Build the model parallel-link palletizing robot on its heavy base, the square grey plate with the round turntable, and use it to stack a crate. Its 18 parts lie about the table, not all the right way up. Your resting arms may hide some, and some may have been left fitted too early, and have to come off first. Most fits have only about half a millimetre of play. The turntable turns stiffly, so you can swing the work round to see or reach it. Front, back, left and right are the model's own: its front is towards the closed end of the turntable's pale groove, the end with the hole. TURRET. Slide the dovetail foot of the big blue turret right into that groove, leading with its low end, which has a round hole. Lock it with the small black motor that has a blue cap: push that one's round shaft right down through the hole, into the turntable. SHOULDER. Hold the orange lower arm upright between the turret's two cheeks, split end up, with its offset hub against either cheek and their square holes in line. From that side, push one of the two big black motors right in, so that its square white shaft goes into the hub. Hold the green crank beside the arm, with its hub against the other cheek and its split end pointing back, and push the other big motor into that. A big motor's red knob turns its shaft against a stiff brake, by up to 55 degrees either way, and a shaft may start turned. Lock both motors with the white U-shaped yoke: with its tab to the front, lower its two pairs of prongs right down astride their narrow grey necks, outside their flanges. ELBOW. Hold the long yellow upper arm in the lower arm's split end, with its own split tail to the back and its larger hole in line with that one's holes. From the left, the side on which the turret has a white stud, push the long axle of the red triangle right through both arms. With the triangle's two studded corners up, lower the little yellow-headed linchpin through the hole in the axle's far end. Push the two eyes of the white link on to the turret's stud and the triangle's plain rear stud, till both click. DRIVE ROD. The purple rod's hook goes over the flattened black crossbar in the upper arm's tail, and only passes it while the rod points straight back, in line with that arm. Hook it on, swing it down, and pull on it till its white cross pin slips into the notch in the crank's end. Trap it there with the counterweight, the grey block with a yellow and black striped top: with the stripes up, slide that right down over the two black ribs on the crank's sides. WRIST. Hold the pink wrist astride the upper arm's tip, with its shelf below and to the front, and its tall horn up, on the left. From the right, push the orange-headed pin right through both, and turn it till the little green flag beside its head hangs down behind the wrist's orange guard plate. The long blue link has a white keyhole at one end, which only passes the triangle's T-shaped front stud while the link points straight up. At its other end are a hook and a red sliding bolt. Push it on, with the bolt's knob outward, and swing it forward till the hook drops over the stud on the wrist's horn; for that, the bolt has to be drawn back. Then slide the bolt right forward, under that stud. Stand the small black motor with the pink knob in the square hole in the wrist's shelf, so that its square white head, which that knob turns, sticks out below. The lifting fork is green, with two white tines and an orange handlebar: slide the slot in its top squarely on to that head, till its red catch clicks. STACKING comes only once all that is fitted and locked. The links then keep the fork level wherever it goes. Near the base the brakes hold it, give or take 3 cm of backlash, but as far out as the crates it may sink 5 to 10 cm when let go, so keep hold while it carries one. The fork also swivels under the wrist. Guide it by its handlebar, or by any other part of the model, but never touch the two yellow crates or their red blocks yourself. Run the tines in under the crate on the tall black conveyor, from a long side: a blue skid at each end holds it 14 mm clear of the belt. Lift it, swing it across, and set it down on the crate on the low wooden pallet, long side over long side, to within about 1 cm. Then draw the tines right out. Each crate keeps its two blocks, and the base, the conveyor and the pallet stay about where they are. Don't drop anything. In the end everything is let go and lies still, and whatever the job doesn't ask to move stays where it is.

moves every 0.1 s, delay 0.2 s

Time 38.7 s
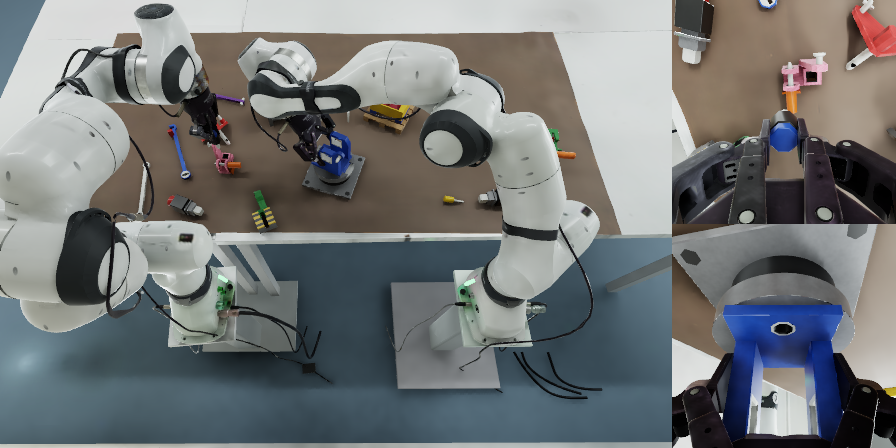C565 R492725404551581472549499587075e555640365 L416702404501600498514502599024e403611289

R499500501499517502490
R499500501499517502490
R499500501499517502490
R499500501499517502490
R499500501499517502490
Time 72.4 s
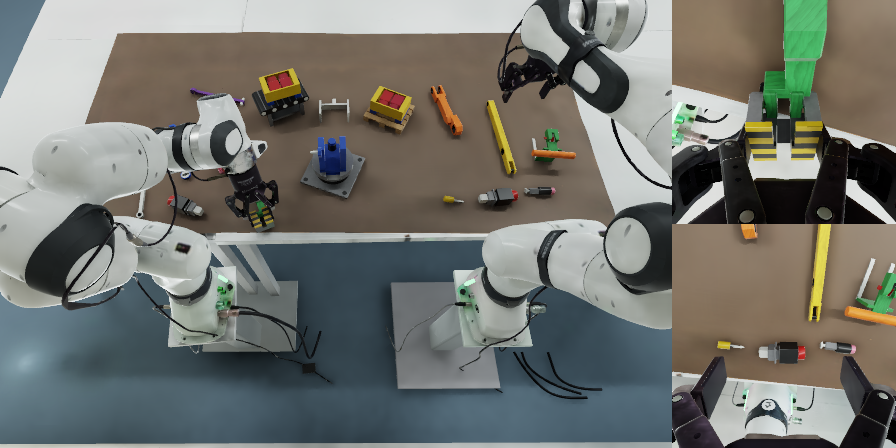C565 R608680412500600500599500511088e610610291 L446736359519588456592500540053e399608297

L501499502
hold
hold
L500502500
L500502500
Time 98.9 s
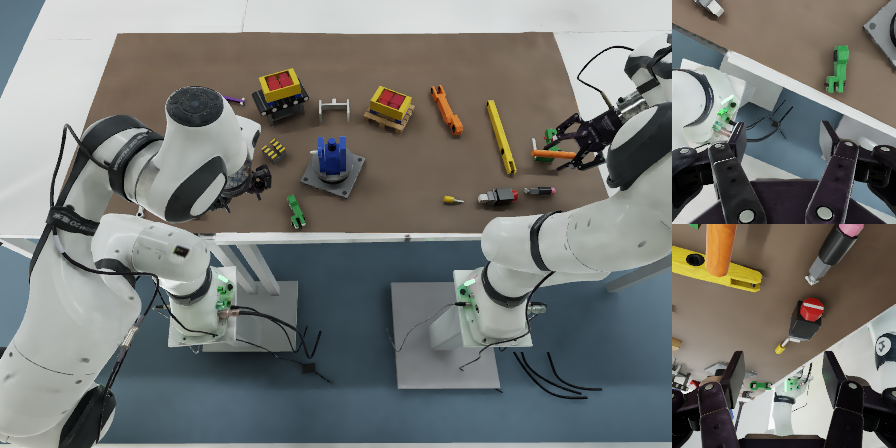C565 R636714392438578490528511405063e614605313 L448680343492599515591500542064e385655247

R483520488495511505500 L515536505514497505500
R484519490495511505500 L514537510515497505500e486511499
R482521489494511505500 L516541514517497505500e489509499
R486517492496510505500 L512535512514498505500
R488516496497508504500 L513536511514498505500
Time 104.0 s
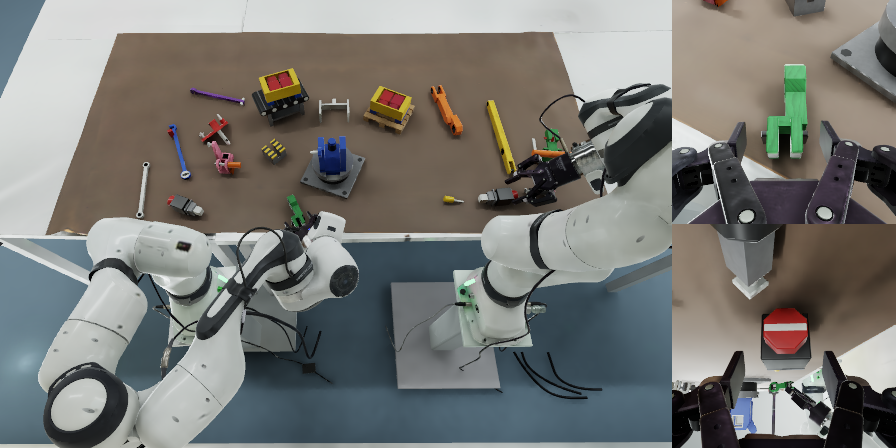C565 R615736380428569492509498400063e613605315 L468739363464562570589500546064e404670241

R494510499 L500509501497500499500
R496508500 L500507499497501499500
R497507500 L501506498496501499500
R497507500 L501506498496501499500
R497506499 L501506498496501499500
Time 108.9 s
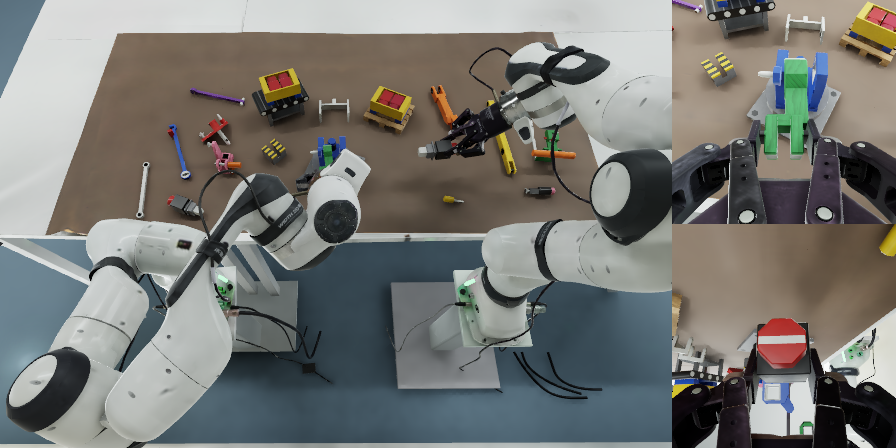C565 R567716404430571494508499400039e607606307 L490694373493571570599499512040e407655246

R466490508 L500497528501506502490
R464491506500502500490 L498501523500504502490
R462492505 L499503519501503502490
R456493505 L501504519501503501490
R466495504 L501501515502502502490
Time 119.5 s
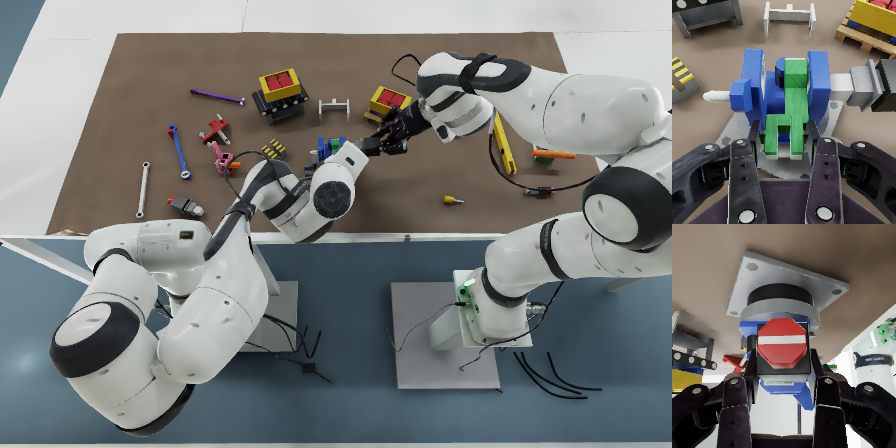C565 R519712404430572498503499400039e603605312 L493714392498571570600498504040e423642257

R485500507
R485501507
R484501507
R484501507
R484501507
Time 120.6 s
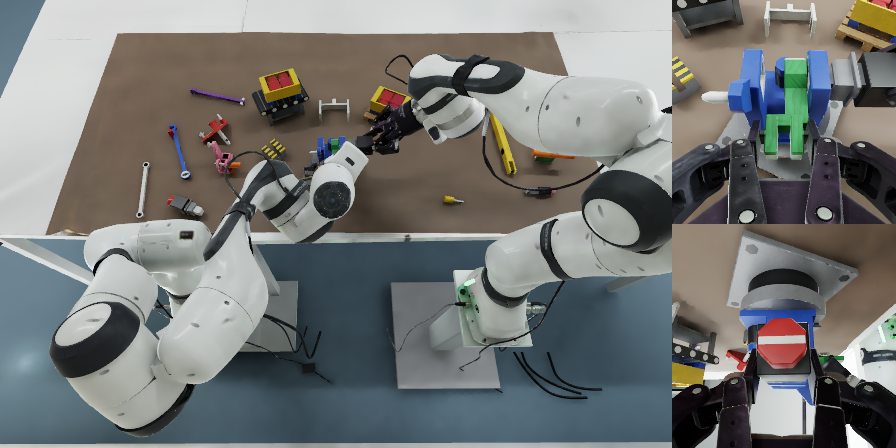C565 R514711404430571500500500400039e602605312 L493714392498571570600498505040e423642257

R502502504 L502499500
R503500502 L502499500
R504498501 L502499500
R504498500 L502499500
R504498500 L502499500
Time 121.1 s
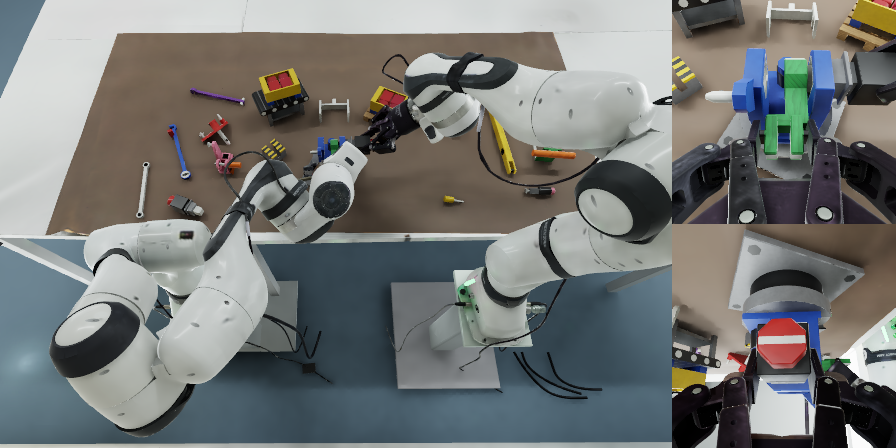C565 R513713406430571499500499400039e601605315 L493715392498571570600498505040e423642257

R503498499
R503498499
R503498499
R503498499
R503498499
R503499499
R503499499
R503499499
R502499499
R502499499
R502499499
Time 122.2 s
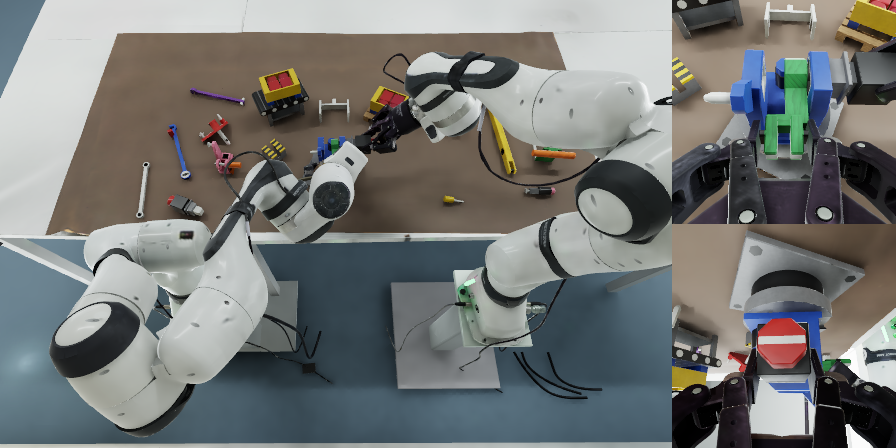C565 R514713406429571499500499400039e601605315 L493714392498571571600498504040e423642257

hold
R499500498
R499500497
R499501496
R500501495
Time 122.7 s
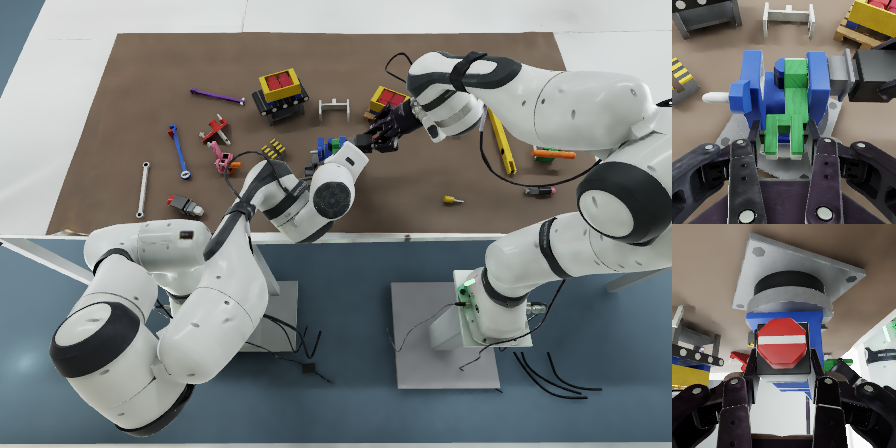C565 R515712407429571500499499400039e601605314 L494714392499571571600498504040e423642257

R499501495
R498501495
R497501495
R497501496
R497501496
R497501496
R497501496
R497501496
R498501497
R499500499
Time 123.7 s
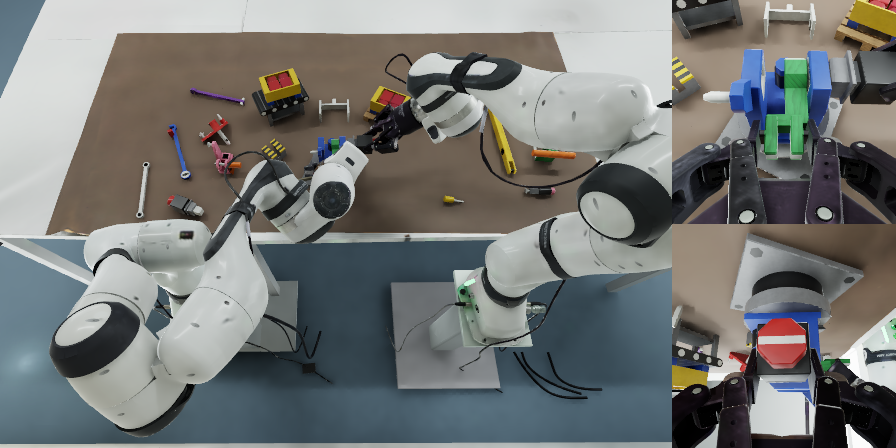C565 R514712406429571500499500400039e601605314 L493714392498571570600498504040e423642257

R499500500
hold
hold
R501500501
R502499502
R501499502
R500499502
R500500502
R500500502
R500500502
R500500502
R500500502
R500500502
R500500502
R500500502
R500500502
R500500502
R500500502
R500500502
R500500502
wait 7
R497500501
R496500501
R494501500499499500490
R492501500
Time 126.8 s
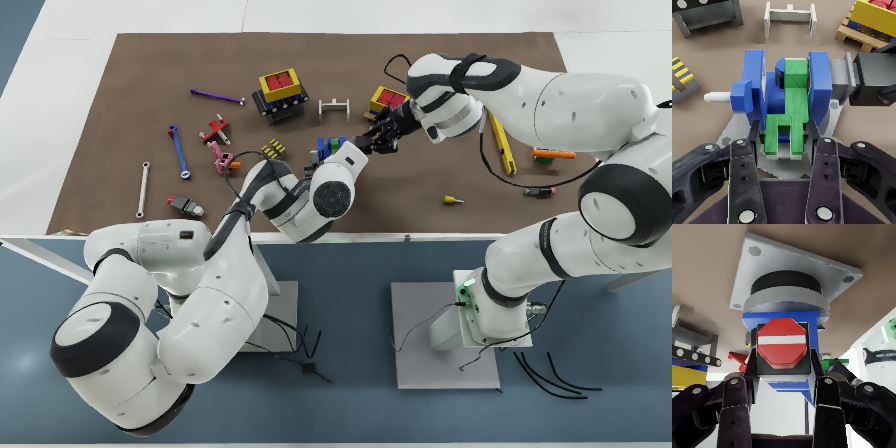C565 R514712406429571500499500400039e601605314 L493714392498571570600498505040e423642257

R489502499
R487503498
R487504498
R484503498
R482503498
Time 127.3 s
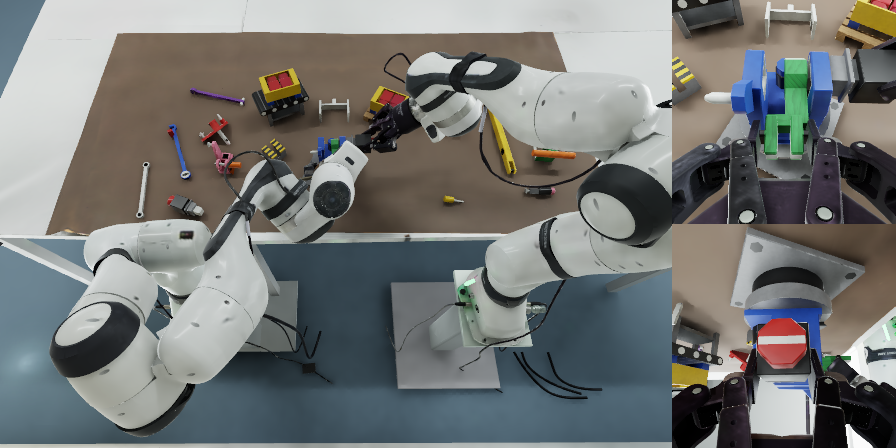C565 R514712406429571500499499400039e601605314 L493714392498571570600498505040e424642257

R480503497
R478502498
R480501499
R479501499
R479502499
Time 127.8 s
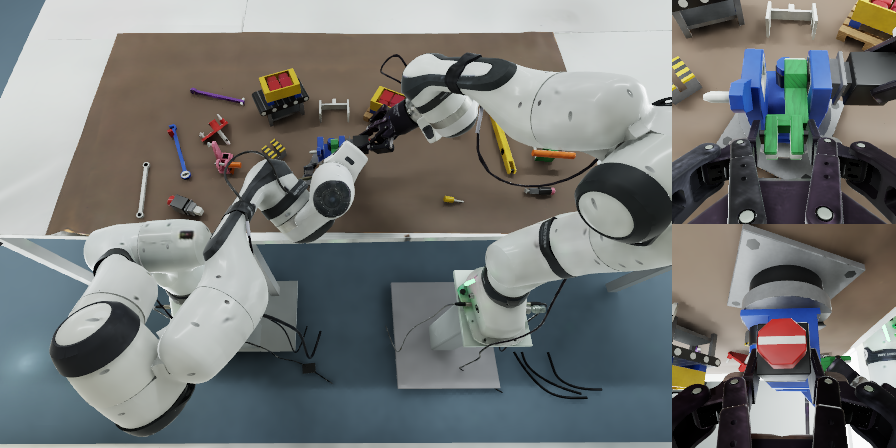C565 R512712406430571500499499400039e600605315 L493714392498571570600498505040e424642257

R482502499
R484502499
R485502499
R485502499
R500500500500500500490 L500500500
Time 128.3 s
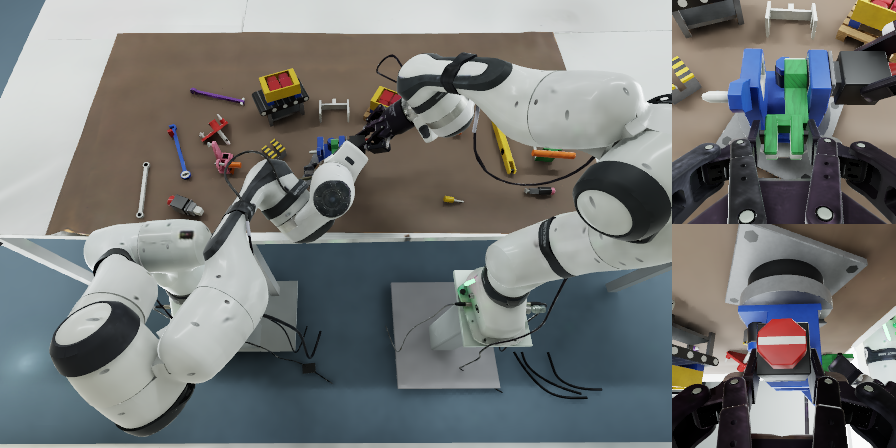C565 R510712406430571500500499400039e600605316 L493714392498571570600498505040e424642257

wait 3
L501500500
L502500500
L502500499500502500490
L503500499
L503500499
L503500499
L503500499
L503500499
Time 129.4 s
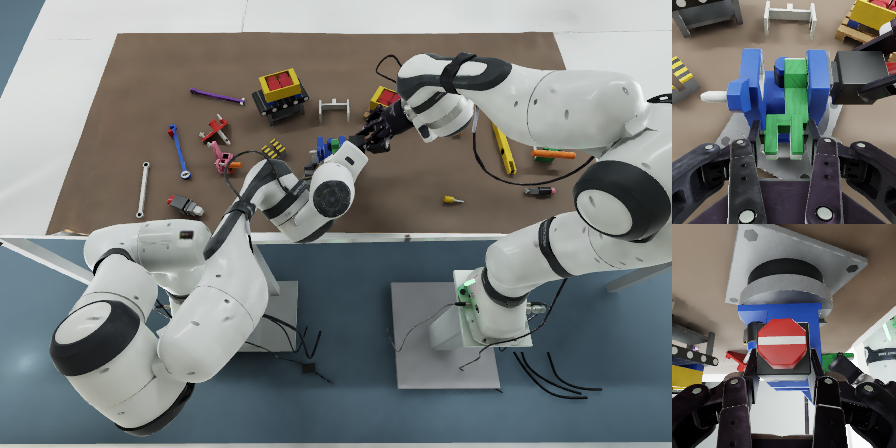C565 R509712406430571499500499400039e600605316 L493714392499571570600498505040e424642257

L503500499
L503500499
L503500499
L503500499
R500500500500500500528 L503500499
R500500500500500500528 L503500499
R500500500500500500528 L503500499
R500500500500500500520
R501501499500500500507
R501502498
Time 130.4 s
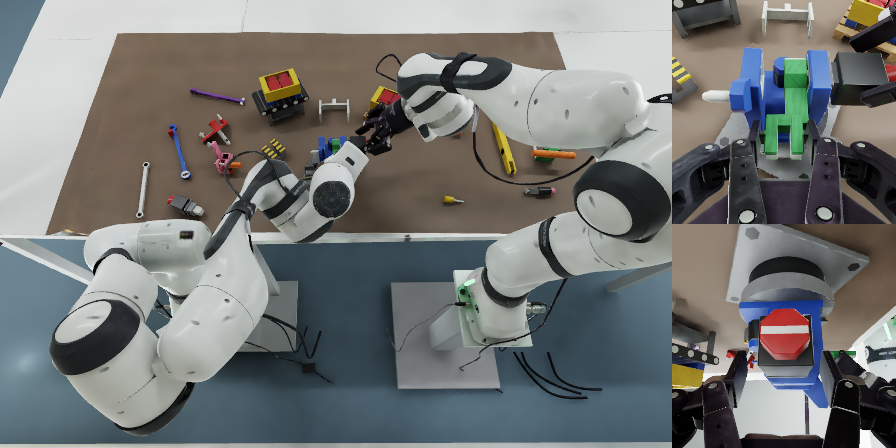C565 R509712406430571500500499400063e600605316 L494714392499571570600498504040e424641257

R501502498
R501502498
R501502498
R501502498
R501502498
R501502498
R506496499
R510491500
R516484500
R521477498
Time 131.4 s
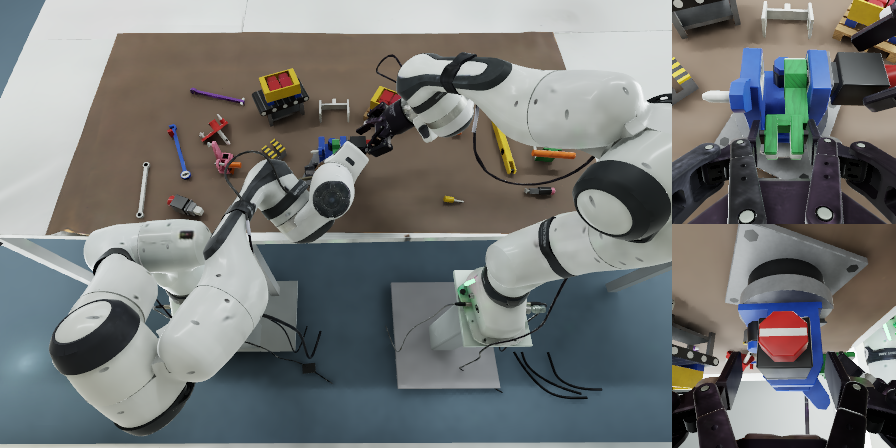C565 R510712406430571500499499400067e600605316 L494714392499571570600498503040e424641257

R519480496
R516485495
R512492494
R510496494500499497500
R509498495499499497500
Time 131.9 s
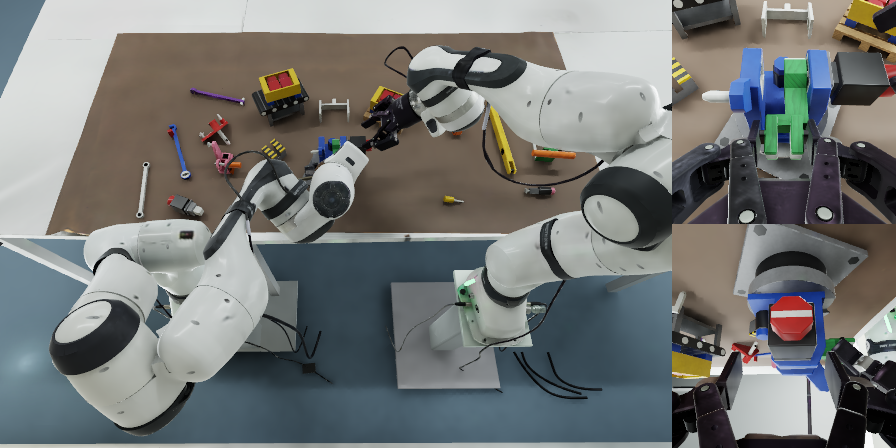C565 R513707407428570501498499400067e602605313 L494714392499571570600498503040e424641257

R508498496499498497500
R507497497
R504497498
R502498498
hold
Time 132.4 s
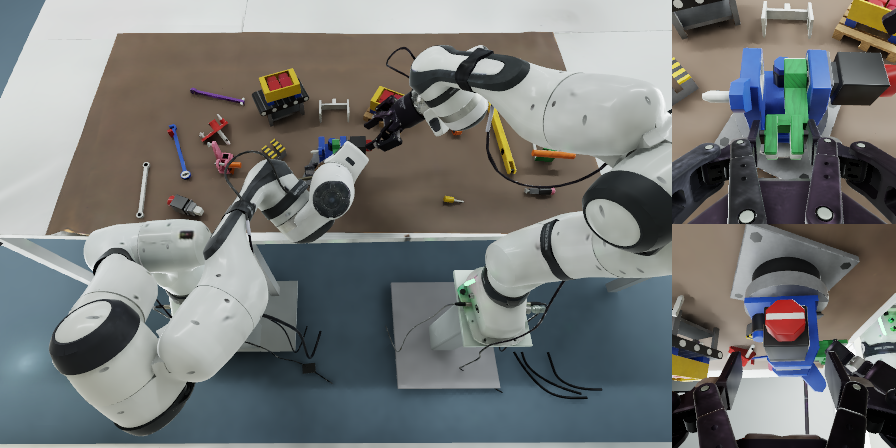C565 R515706406430571499500498400067e602605311 L494714392499571570600498503040e424641257

hold
hold
hold
hold
hold
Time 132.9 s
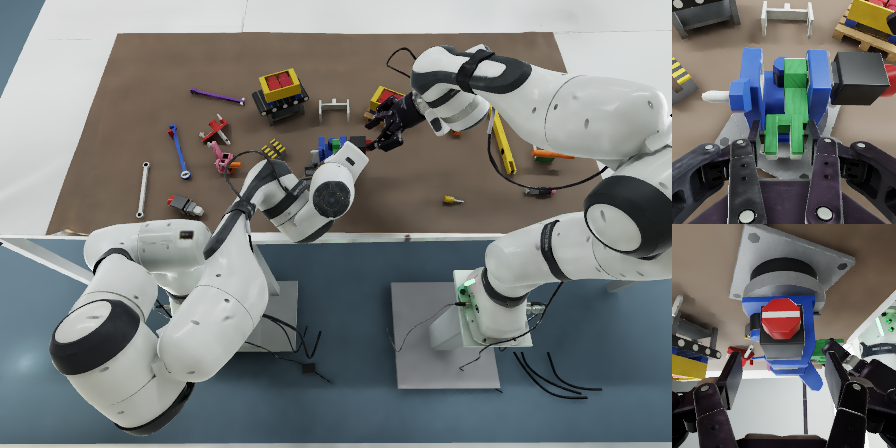C565 R515706405430572499500499400067e603605310 L494715392499571570600498503040e424641257

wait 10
L500500500
L498500500500499500490
L498500500500499500518
L498500500500499500518
L498500500500499500518
L497500500500498500514
L494501501
L493501501
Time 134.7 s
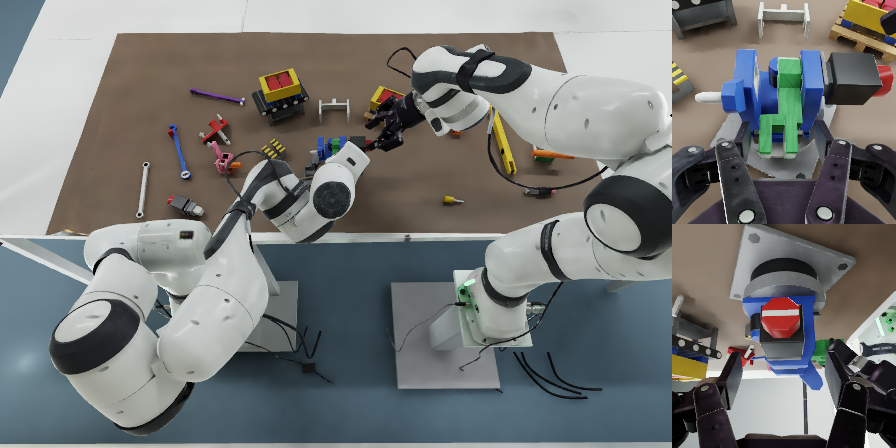C565 R515706405430572499500499400067e603605310 L495714392500571570600497502057e424641258

L493501501
L494501502
L495500502
L496499502
L497498503
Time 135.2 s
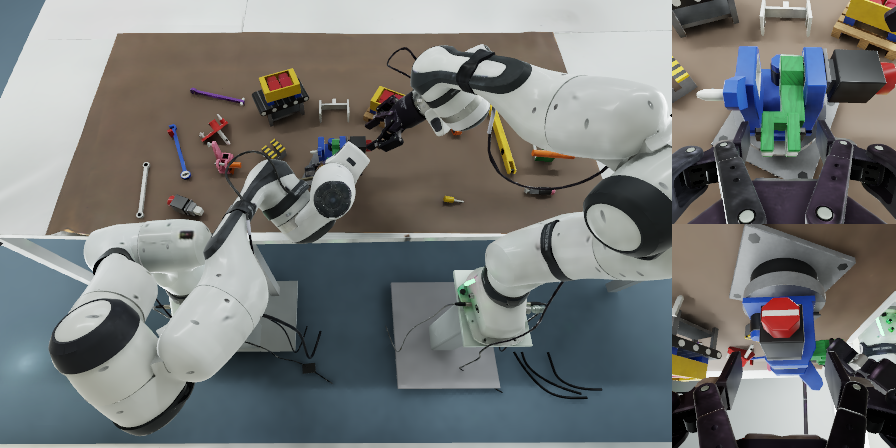C565 R515706405430572499500499400067e603605310 L494715392499572570600498503058e424641258

L497498503
L498491496
L499485490
L500477482
L502470475
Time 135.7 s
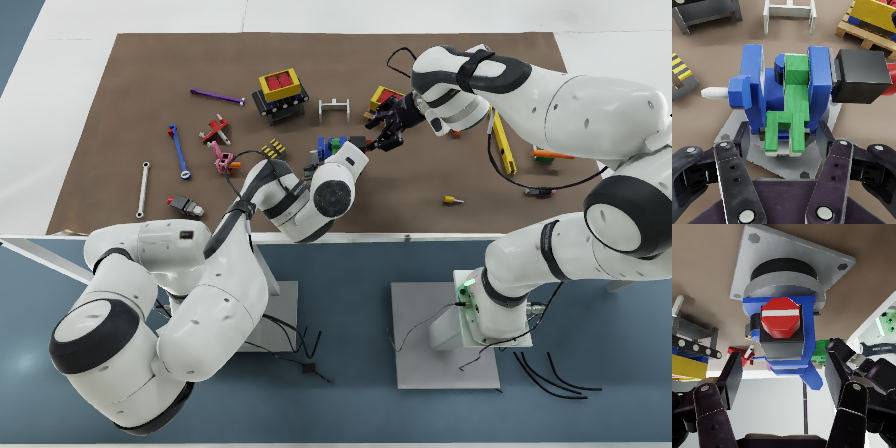C565 R515706405430572499500499400067e603605310 L493715392498572569600498505058e423641257

L501465472501501500500
L498462472500501500500
L491462480493501500500
L485463487486501500500
L480464495480502500500
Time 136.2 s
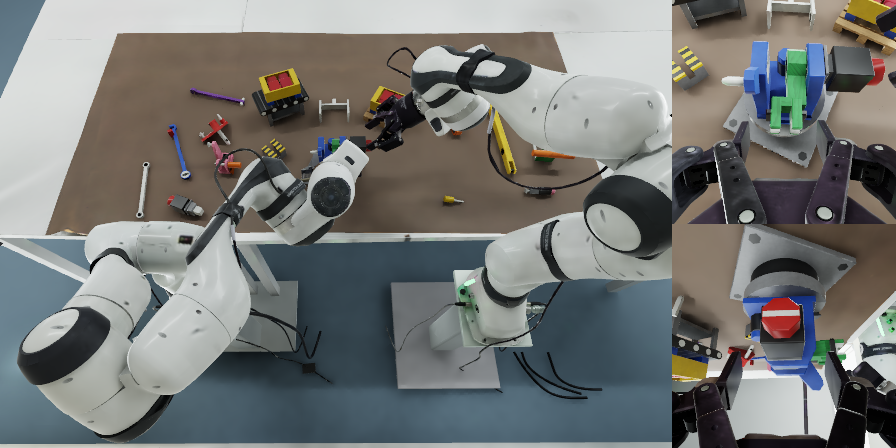C565 R515706405430572499500499400067e603605310 L493707384498575566600497506058e415641255

L478466499476504500500
L475465501475505500500
L472464502475505499500
L469459504485506500500
L466455506496506500500
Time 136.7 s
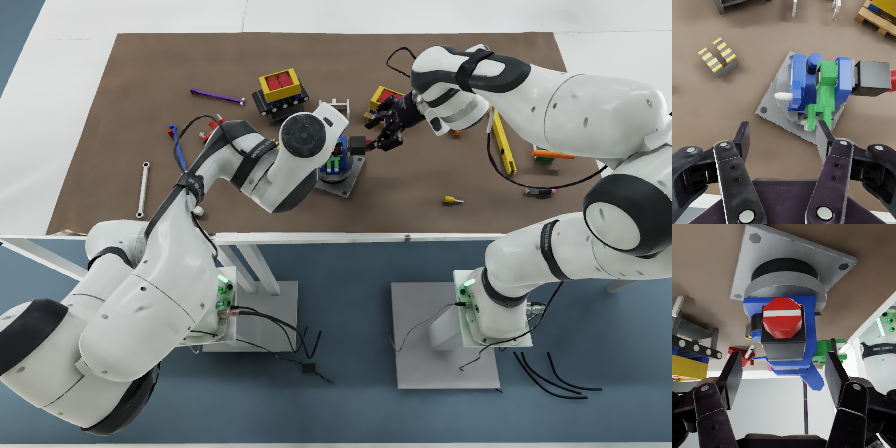C565 R515706406430572499500498400067e602605310 L481692384497588548600498510058e408636258

L470458505509506501500
L473462502518505502500
L475466499525505503500
L473468500529504503500
L473473500528503503500
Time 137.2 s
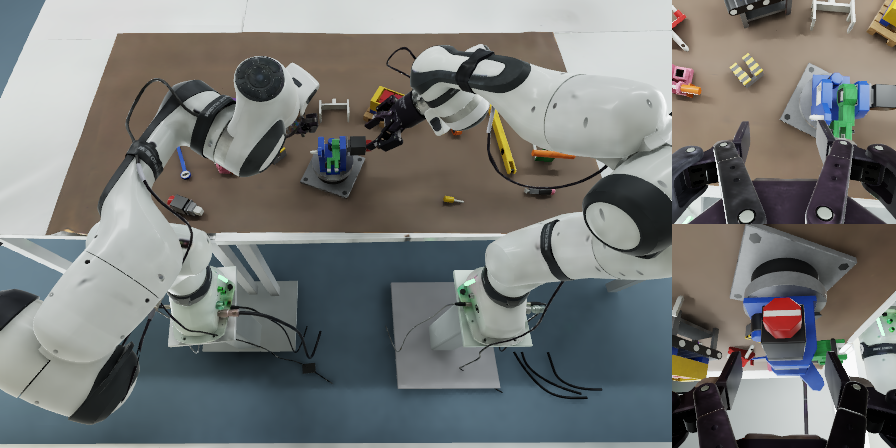C565 R515706406430572499500498400067e602605310 L469678389499589545600497508058e403633259

L475478500525503502500
L483485499518503502500
L489491499512503502500
L495494499508503502500
L499496499505503502500
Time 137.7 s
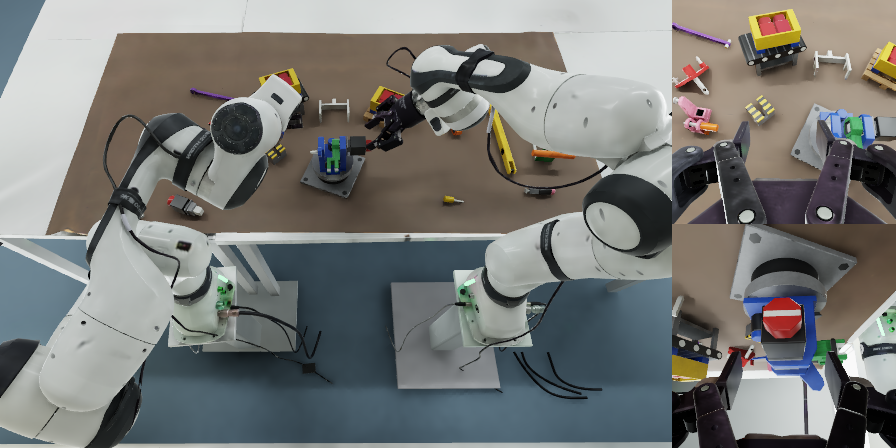C565 R515706406430572499500498400067e602605310 L462670389498575566600496507058e399648249

L501497499504503503500
L501497499504503503500
L501498499503503502500
L500498498503503501500
L498499498
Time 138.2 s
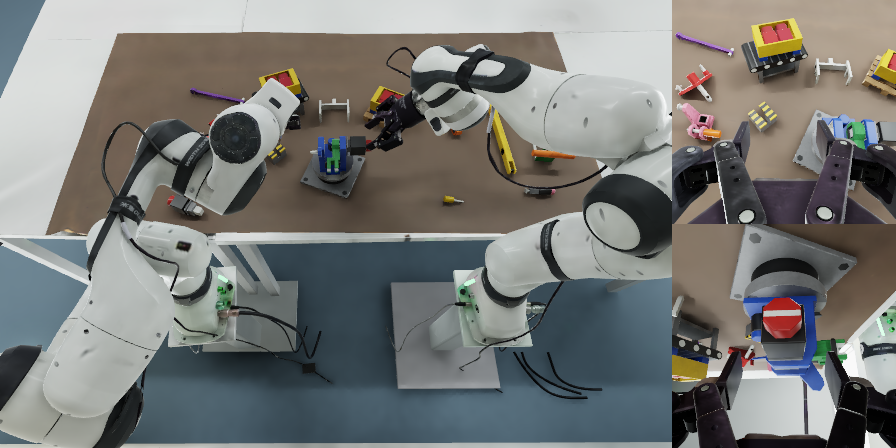C565 R515706406430572499500498400067e602605310 L461669389498573569600497506058e398651247

L498499498
hold
hold
hold
hold
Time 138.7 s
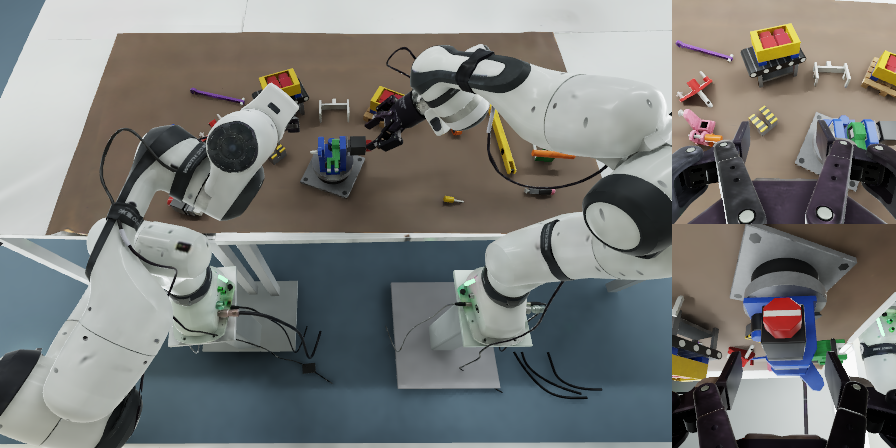C565 R515706406430572499500499400067e602605310 L461669389499570571600498504058e397653246

L502501501
L502501501
L502501501
L502501501
L502501501
L502501501
L502501501
L502501501
L502501501
L502501501
L502501501
L499500503497500500500e504491504
L489500510492500502500e509478510
L474499521484500504500e515460521
L454499533476500506500e520439536
L433499544469500506500e523421553
L411501552464500505500e522410570
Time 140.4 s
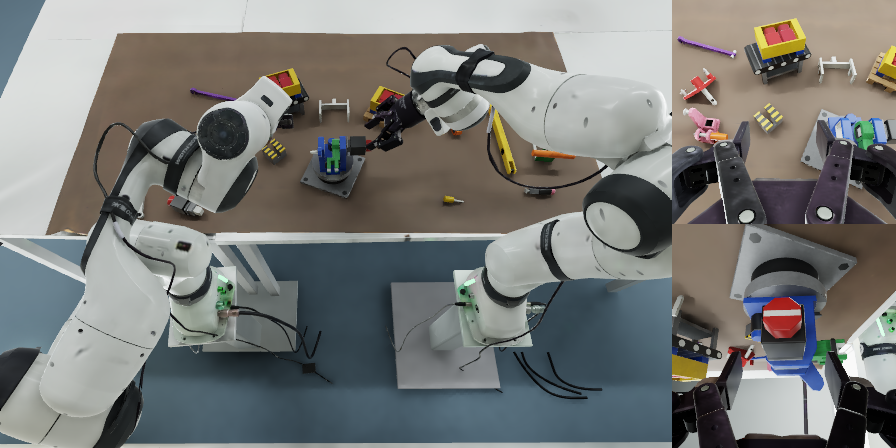C565 R515706406430572499500499400067e602605310 L456669391498575566600499503058e398649249

L392508553461500502500e517407584
L378515548460499500500e509413593
L372521536462498498500e501425595
L378524522467497497500e494440588
L396521509473497497500e491457574
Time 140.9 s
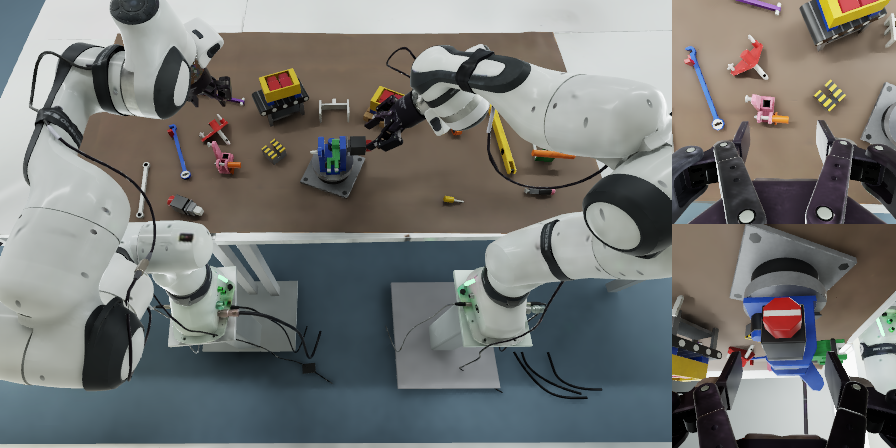C565 R515706406430572499500499400067e602605310 L419673407498595530600502502058e405625268

L426513501481498499500e492473552
L459503498488499502500e495486530
L482495497494500504500
L494491496497500505500
L495490495498501505500
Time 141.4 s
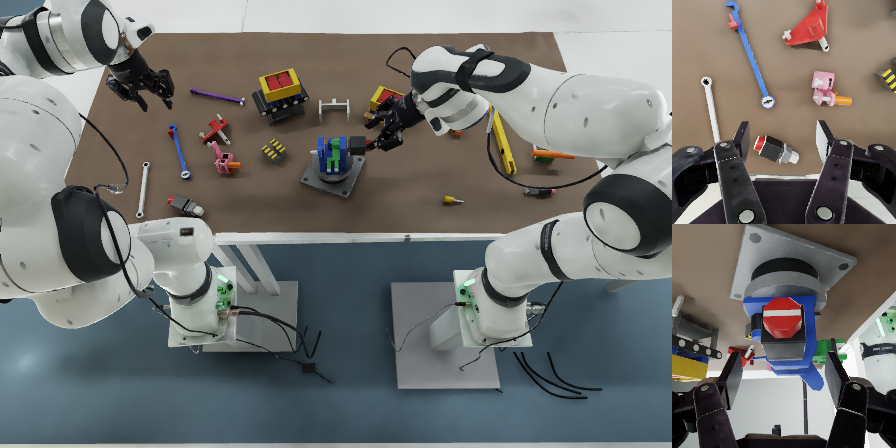C565 R515706406430572499500499400067e602605310 L387682412505600502600495505058e403610291

L495491494498500505500
L495492494498500505500
L497493496499500504500
L499495497
L500498498
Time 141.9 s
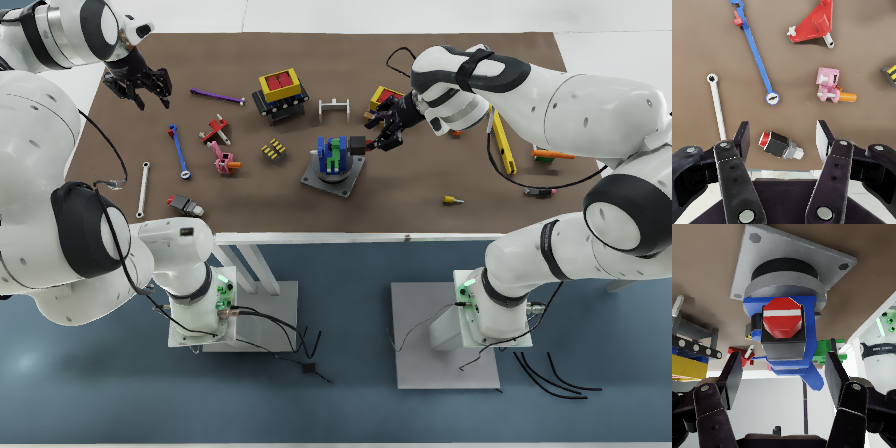C565 R515706406430572499500499400067e602605310 L386681411503600501600497504058e403610292

L500499498
hold
hold
hold
hold
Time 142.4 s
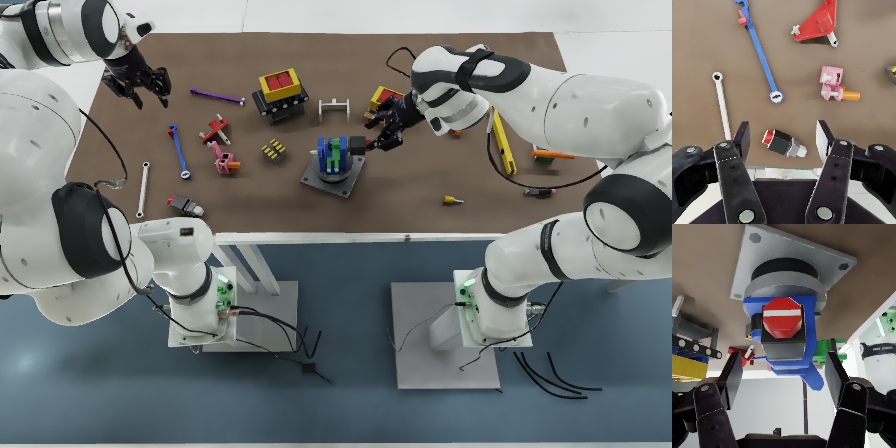C565 R515706406430572499500499400067e602605310 L385680411501600500600499505058e403610292

hold
hold
hold
L501502499
L500502499
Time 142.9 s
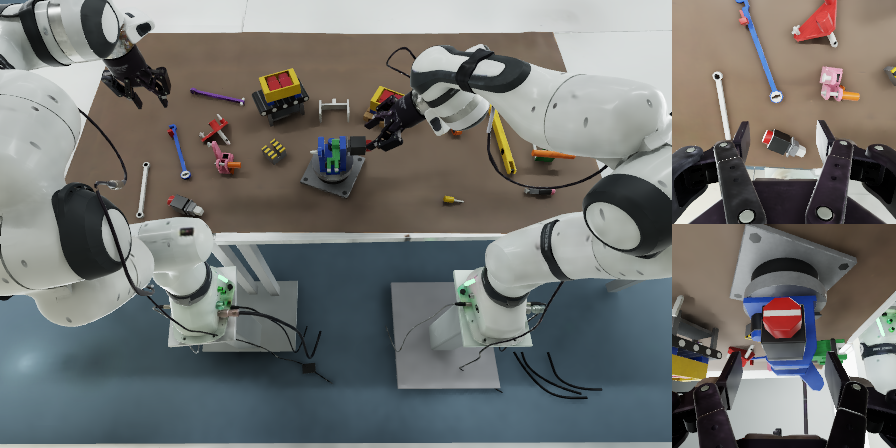C565 R515706406430572499500499400067e602605310 L385679411501600500600499505058e403610291

L500502499
L500502499
hold
hold
hold
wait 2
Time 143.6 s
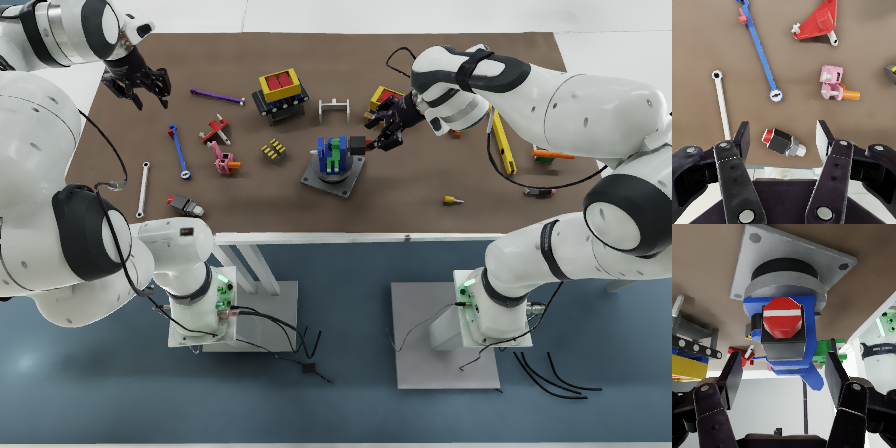C565 R515706406430572499500499400067e603605310 L385680410501600500600499505058e403610291

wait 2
R512493499501499499500 L498507497499496497500
R524485499502497499500 L497513493497491494500
R539485495503492496500 L495519489496487492506
R549486491504488495500 L496523487495485489506
R554490488505486494500 L498523488495484488506
R555494486506485493500 L499523488495484487500
R555498485506484493500 L498522489494483487500
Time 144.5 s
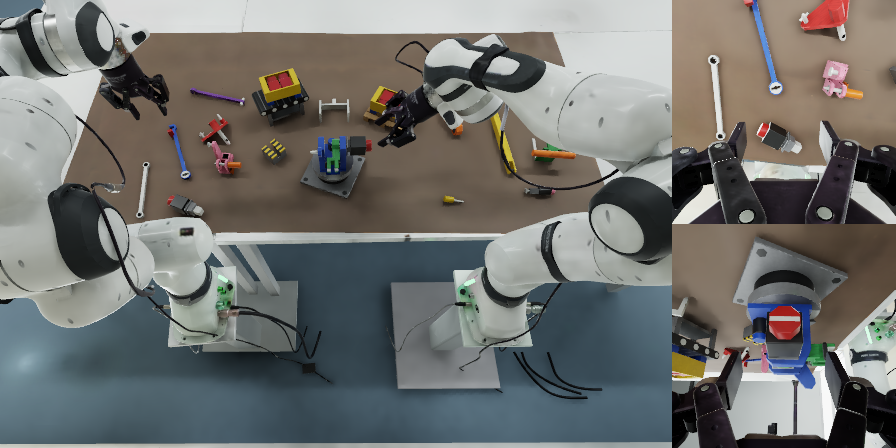C565 R524703406433574496508502400067e605606307 L383685407506600497598495517064e403610291

R553499485505484493500 L498522490494483487500
R553500486504484493481 L498522490493483488500
R554500486504484493481 L498522491492483488500
R553500487504484493482 L499522492491484488500
R553499487504483493500 L498523493490484487500
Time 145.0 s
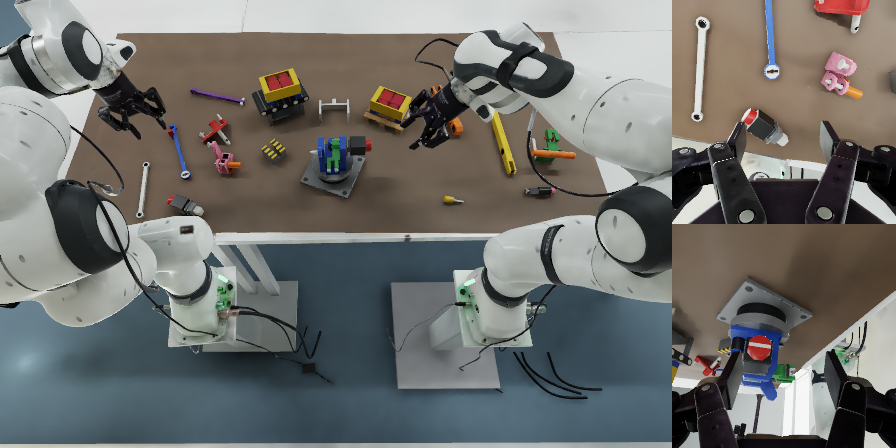C565 R542703402440579489528507404058e607607301 L381693400518598493592486536064e403610291

R554498487504483493500 L497523493490483487500
R553497488503483494500 L497523494489483487500
R553496489503483494500 L496523494489483487500
R554496490503483494500 L496523494489484487500
R553496490502483494500 L496522494489484488500
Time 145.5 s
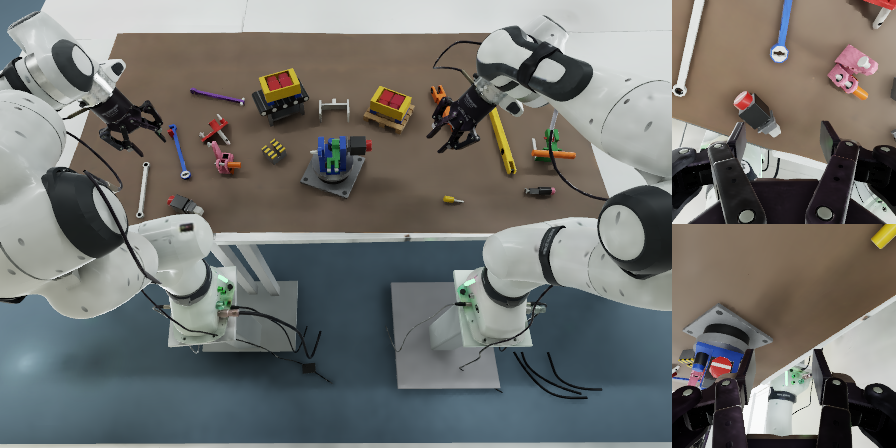C565 R561704398449584481548509413048e608607299 L379701395530595488582481554064e402609294

R554496492502483494500 L496523494488484488500
R555496493501482495500 L496522494487484488500
R554496495501483495500 L496522495487484488500
R547501509500482495500 L495523495487484488500
R541506523500481495500 L494524494486483488500
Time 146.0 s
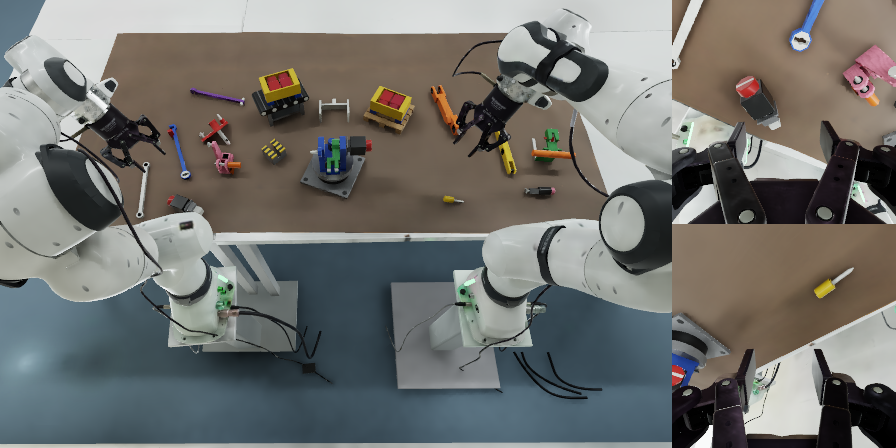C565 R579705395459588474567509426048e609607299 L377710389541589482569482570064e400607301

R533509531498482495500 L495522495487484489500
R522513541496482494500 L495522495487484489500
R512516548495482494500 L495522496486485489500
R504518552495481494500 L495522495486485489500
R499518555495481494500 L495521496486486489500
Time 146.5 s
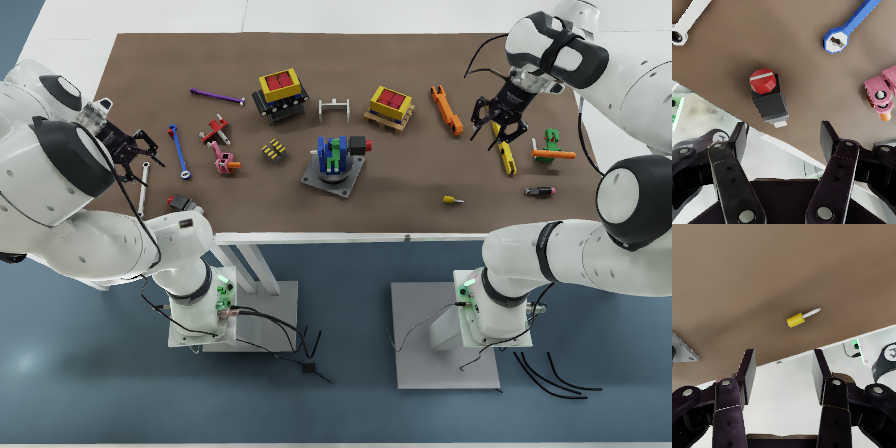C565 R590706401468590471581510442048e609606307 L375718384552583477555488583064e397605310

R497518556495480495500 L496520498487486490500
R497518556495480495500 L495518500487487490500
R497517555495480495500 L499518501491490492500
R497517554494480495500 L502518502494492493500
R497516553494481495500 L504518503496494494500
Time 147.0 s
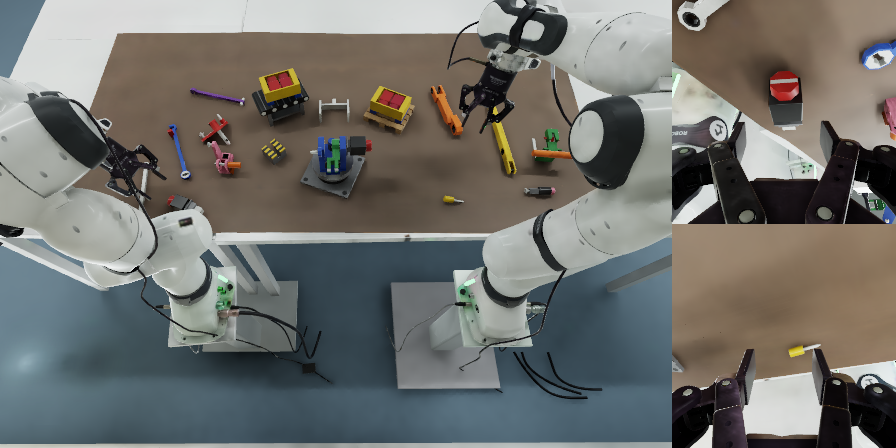C565 R588712418479591463592506462048e605606331 L375726378561575473543498590064e393605319

R497516553494481496500 L503514505498495495500
R497516554493481496500 L501510507499495496500
R497516554493481496500 L500507509500495497500
R496517554493481497500 L499505510500495497500
R496518555493481497500 L499505510500496497500
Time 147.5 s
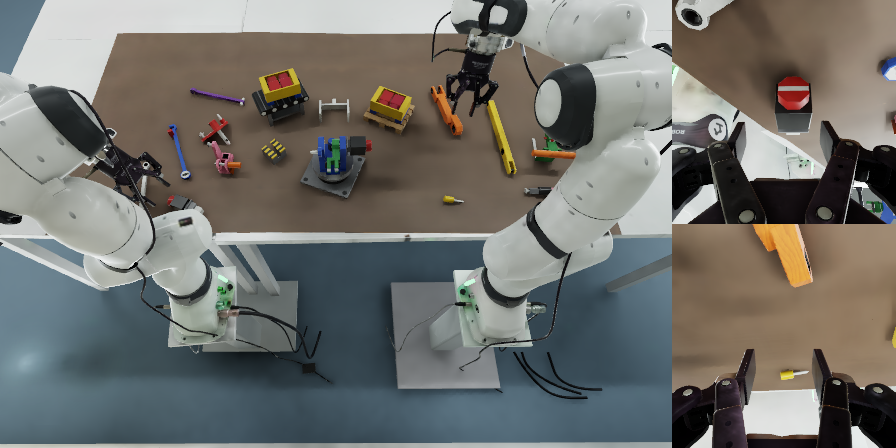C565 R585717435491590457599503484048e600612353 L376730376564571471541501591064e391605324

R496518553492482497500 L499505510500496497500
R499514541493487497500 L497505508500497498500
R500514538494488497500 L497504506
R501513533495489498500 L497502505
R502511530495490498500 L498500504
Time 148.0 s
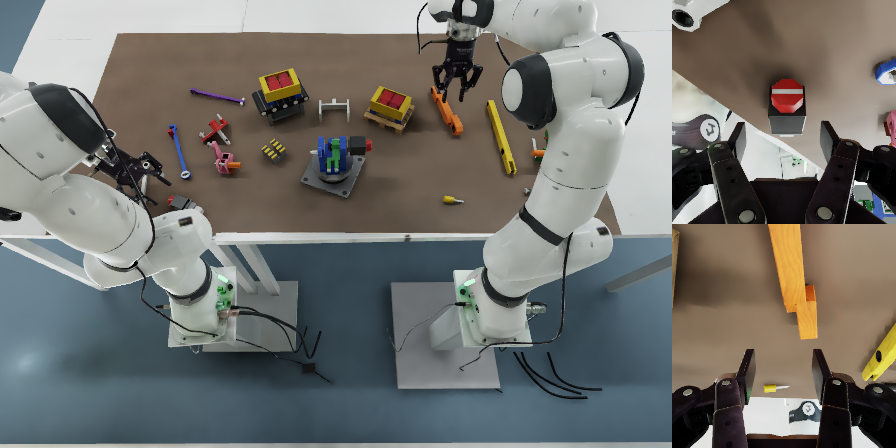C565 R581722451501588452600501505048e595624371 L376731378566571473537500593064e390605325

R502510527495492498500 L499498502
R503510524496493498500 L500498501
R504508519496495498500 L501497499
R505510513497496498500 L501498498
R506511508497497498500 L501498498
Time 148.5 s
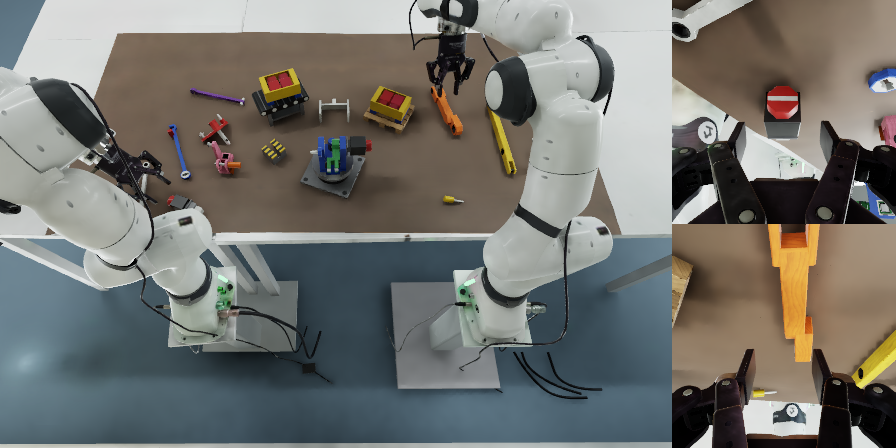C565 R580725459506586450599501515048e593633380 L375732379566570473537501593064e389605328

R506512505497497498500 L501498498
R506512504497498498500 L501498498
R506513504498498498500 L501498498
R506512504498498498500 L501498499
R506510505498498498500
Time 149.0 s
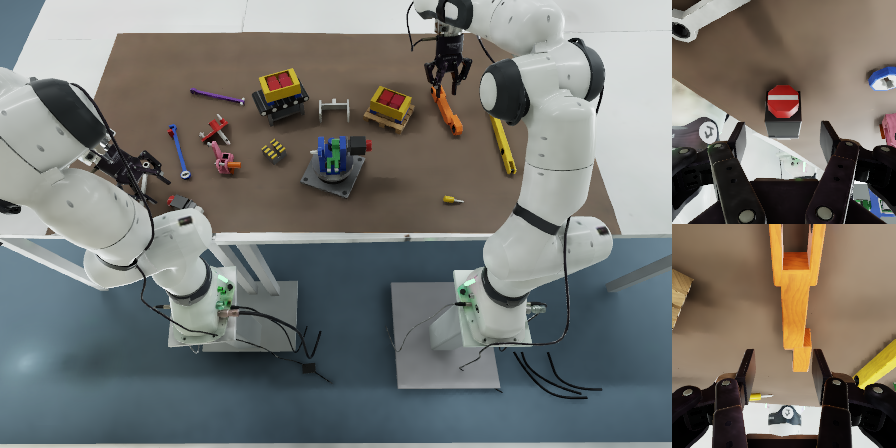C565 R580728461508585449598502517048e592637383 L375731379566570473538500593064e389605328

R506508505
R506506505
R506505505
R506505505
R505505504
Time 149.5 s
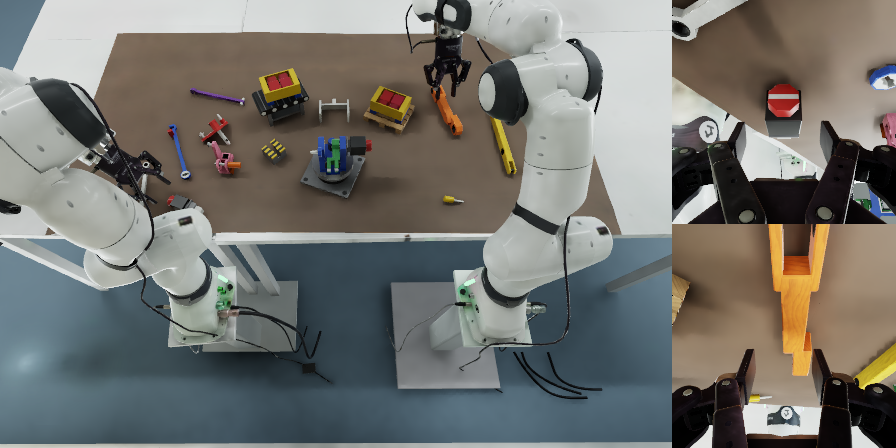C565 R580729461508585448598501518048e592638384 L376731379566570473538500593064e389605328

R504504502
R503502501
R502499500
R501498500
R500497499
